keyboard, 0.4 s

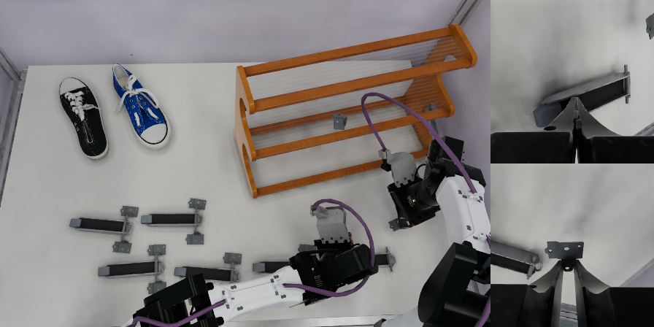R 400 937 290, -10 99 13, 90 3 43, 14. L 276 971 213, 47 67 58, 84 -53 -7, 0. Camera 1003, 3 91 42, 100 -4 0

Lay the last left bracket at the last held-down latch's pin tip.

R> a18 s17 e9 x14
